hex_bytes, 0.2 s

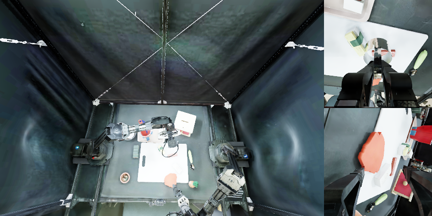R 105 1061 -66, -47 55 69, -32 -83 45, 62. L 67 990 226, 6 94 -34, 98 1 19, 6. Camera 1127, 1 90 44, 100 -2 0

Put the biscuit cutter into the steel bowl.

8008008008008008000007AA6AA6F47DA8017BDFFF
